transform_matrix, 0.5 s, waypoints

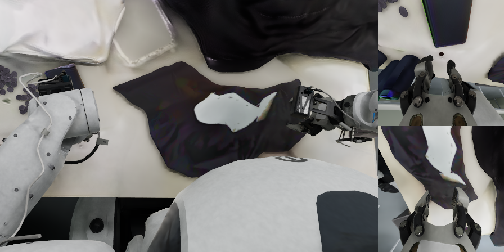R 273 -277 129, 12 41 -91, 96 -29 0, 54. L 221 258 52, 0 0 -100, 24 -97 0, 31. Camera 110 203 858, 17 -26 -95, -3 -96 26
right matrix: 0.262 0.957 0.122 0.273 0.867 -0.289 0.405 -0.277 0.423 -0.001 -0.906 0.129; gripper: 0.054
left matrix: 0.971 0.241 -0.005 0.221 0.241 -0.971 0.001 0.258 -0.004 -0.002 -1.000 0.052; gripper: 0.031

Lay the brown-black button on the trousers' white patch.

right matrix: 0.144 0.983 0.118 0.281 0.885 -0.181 0.430 -0.346 0.443 0.042 -0.895 0.139; gripper: 0.055
left matrix: 0.971 0.241 -0.004 0.221 0.241 -0.971 0.002 0.258 -0.004 -0.003 -1.000 0.052
